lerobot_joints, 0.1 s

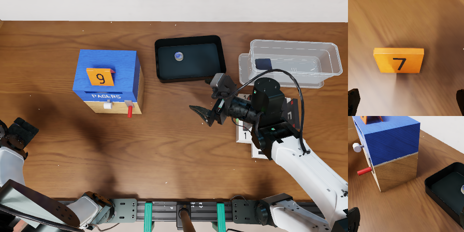R joints 17 76 38 14 -42 -17, 324 -43 205, 47 83 -31, 87 -50 0, 91. L joints 51 83 43 -13 -1 -4, 216 541 100, 36 51 -78, 83 -55 2, 90. Camera 62 33 786, 32 0 -95, 1 -100 0
{"right_j1.pos": 16.8, "right_j2.pos": 76.1, "right_j3.pos": 37.8, "right_j4.pos": 13.6, "right_j5.pos": -42.2, "right_j6.pos": -17.0, "right_grip.pos": 100, "left_j1.pos": 51.3, "left_j2.pos": 82.6, "left_j3.pos": 42.6, "left_j4.pos": -12.8, "left_j5.pos": -0.8, "left_j6.pos": -4.2, "left_grip.pos": 99}

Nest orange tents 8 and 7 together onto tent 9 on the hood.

{"right_j1.pos": 16.8, "right_j2.pos": 76.1, "right_j3.pos": 37.8, "right_j4.pos": 13.6, "right_j5.pos": -42.2, "right_j6.pos": -17.0, "right_grip.pos": 100, "left_j1.pos": 52.7, "left_j2.pos": 84.3, "left_j3.pos": 45.0, "left_j4.pos": -12.3, "left_j5.pos": -2.3, "left_j6.pos": -4.5, "left_grip.pos": 100}
